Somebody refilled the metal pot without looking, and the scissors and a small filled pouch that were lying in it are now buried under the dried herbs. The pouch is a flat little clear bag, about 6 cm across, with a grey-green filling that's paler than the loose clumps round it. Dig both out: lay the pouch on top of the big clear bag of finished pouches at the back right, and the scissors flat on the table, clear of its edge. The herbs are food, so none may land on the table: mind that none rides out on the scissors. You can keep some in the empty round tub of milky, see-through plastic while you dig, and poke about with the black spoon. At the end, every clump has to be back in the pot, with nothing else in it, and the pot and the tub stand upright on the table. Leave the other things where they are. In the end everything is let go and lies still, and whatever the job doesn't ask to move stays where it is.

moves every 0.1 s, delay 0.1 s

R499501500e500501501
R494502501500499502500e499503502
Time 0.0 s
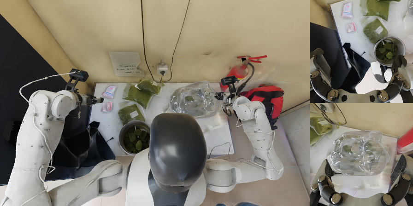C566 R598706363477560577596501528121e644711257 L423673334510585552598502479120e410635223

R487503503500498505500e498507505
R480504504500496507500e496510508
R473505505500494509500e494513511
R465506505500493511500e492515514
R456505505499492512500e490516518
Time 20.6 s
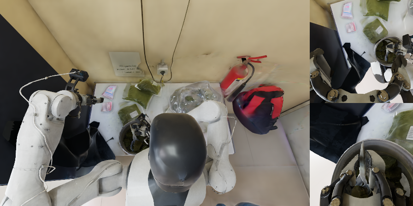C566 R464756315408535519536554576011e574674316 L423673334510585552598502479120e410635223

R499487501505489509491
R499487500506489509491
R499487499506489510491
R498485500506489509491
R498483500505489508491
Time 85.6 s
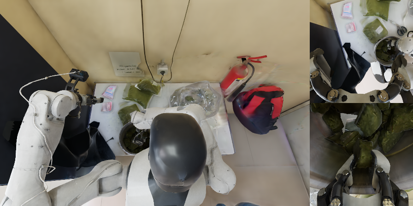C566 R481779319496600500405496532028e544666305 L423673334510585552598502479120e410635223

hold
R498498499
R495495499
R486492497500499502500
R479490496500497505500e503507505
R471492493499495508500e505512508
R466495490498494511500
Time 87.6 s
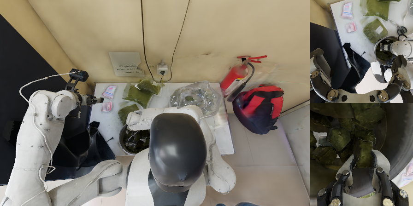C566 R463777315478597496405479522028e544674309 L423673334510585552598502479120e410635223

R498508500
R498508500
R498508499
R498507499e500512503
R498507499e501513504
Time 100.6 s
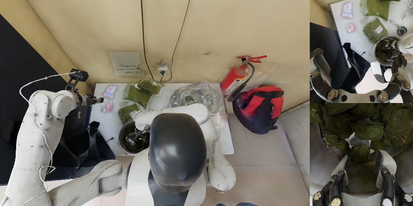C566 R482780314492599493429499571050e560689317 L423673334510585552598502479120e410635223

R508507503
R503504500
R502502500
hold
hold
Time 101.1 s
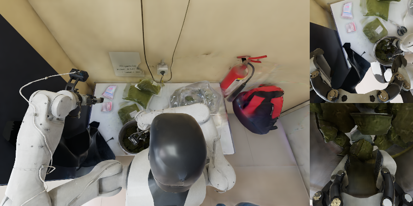C566 R484782315493600494429499570050e561690317 L423673334510585552598502479120e410635223

R500503498500499500505
R500505498501498499505
R500507497502498498500
R499507497502498498500
R499507498502498498500
R499507498502498498500
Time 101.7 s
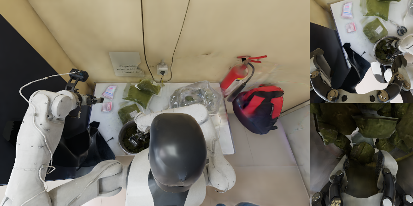C566 R484785314495600496427499568055e559691317 L423673334510585552598502479120e410635223

R499507498502498498500
R500505499
R500505500
R500506500
R500507499
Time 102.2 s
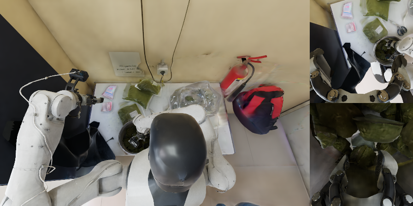C566 R484788314497600498425499567055e557693316 L423673334510585552598502479120e410635223

R499507499
R499507500
R500508500
R500508500
R501508500
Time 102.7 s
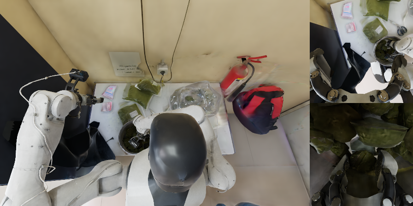C566 R484791314497600497425499566055e557695316 L423673334510585552598502479120e410635223

R501508500e500511500
R501508500e500512500
R501507500
R501503501
R501501502
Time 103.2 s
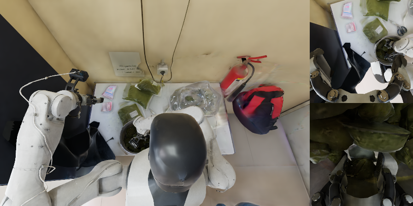C566 R483794313497600497425499567055e557698316 L423673334510585552598502479120e410635223

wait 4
R502499503
R502498505
R502498505
R501498504500500500495
R500499502500500500495
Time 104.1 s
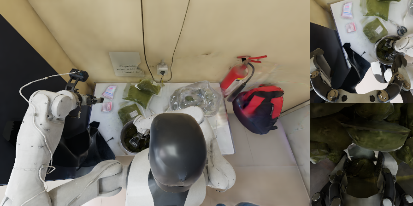C566 R484794314497600497425500566054e557698316 L423673334510585552598502479120e410635223

R499499502501500500494
R499499501500500500494
R499499500500500500494
R499499500500500500494
R499499499500500500494
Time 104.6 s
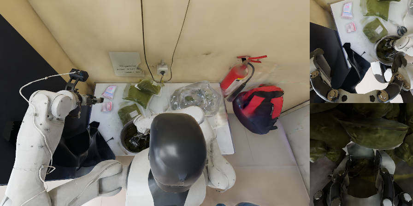C566 R484794315498600498425500566045e557698316 L423673334510585552598502479120e410635223

R500500499500500500494
R500500499500500500495
R500500500500500500495
R500500500500500500507
hold
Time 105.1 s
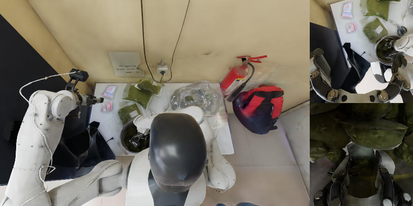C566 R484794315498600498425500566044e557698316 L423673334510585552598502479120e410635223

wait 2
R500498500
R500496500
R500492499
R500488500
R499485500
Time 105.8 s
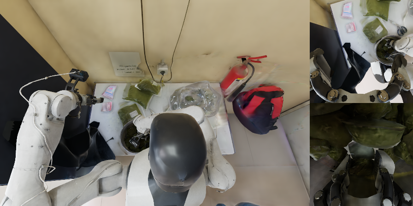C566 R484791314498600497425500566044e557696316 L423673334510585552598502479120e410635223

R499484500
R499487500
R500491501
R501496501
hold
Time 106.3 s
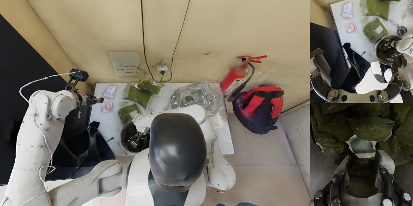C566 R484786314498600498425500566044e558693317 L423673334510585552598502479120e410635223

hold
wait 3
R500496499
R500493498
R500488497500501500500
R501485496500503500500
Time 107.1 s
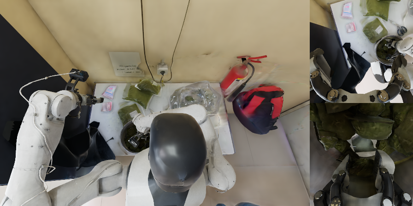C566 R484783313498600497426500567044e559691317 L423673334510585552598502479120e410635223

R502486495500509500500
R503488493501514500500
R504493492501518501500
R504497491500521501500
R505500491499523500500
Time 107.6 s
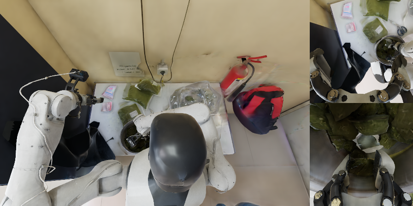C566 R486778310496600499447499585044e561688317 L423673334510585552598502479120e410635223

R505500489499523500500
R505500488499522500500
R505500489500522500500e502494500
R505500489500523500500e501493500
R505500491500522500500
